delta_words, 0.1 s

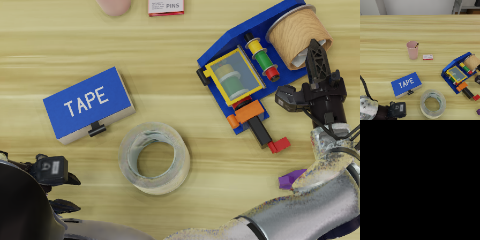R 99 774 359, -11 1 99, 1 100 -1, 18. L -286 796 141, 57 81 -10, -13 20 97, 39. Camera 877, -14 94 31, 99 14 0

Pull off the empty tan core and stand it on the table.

R up 3 away 9 tipaway 1 close 1 L right 0 tipaway 0 open 1
